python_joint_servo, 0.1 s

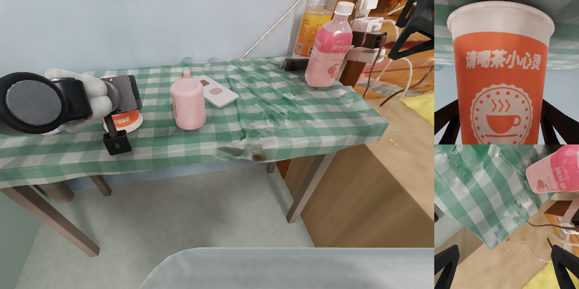R joints -106 75 -77 -107 37 45 -58, 475 -270 200, 41 14 -90, 84 -45 31, 89. L joints -100 83 -107 -125 -72 5 -44, 470 293 76, 80 27 -53, -32 95 -1, 72. Torso joints 280. Base. Camera 64 60 345, 69 1 -72, 0 -100 0
right.servo_j([-1.846, 1.304, -1.338, -1.866, 0.648, 0.788, -1.007])
right.gripper.move(0.089)
left.servo_j([-1.750, 1.455, -1.870, -2.190, -1.260, 0.095, -0.763])
left.gripper.move(0.072)
torso.move(0.280)
base.move(0.000, 0.000, 0.000)

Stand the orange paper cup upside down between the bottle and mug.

left.gripper.move(0.068)
